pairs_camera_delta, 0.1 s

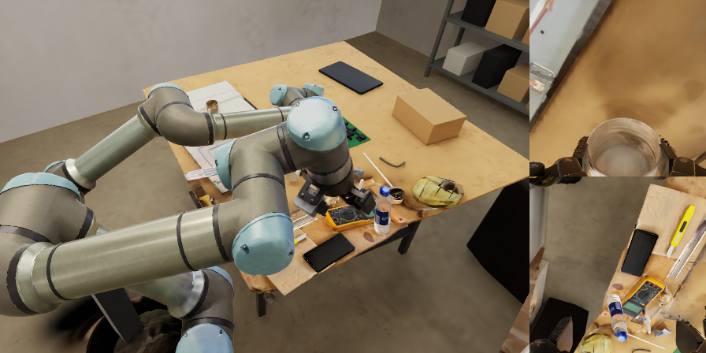R 161 48 767, 30 40 87, -76 -45 47, 88. L 108 -18 1372, -20 94 28, 92 27 -27, 58. Camera 993, 0 -72 -69

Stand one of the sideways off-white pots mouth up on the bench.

L: position x=-1 y=-14 z=-13 rotation rx=+10.4 ry=-4.2 rz=-2.8 grip=-40
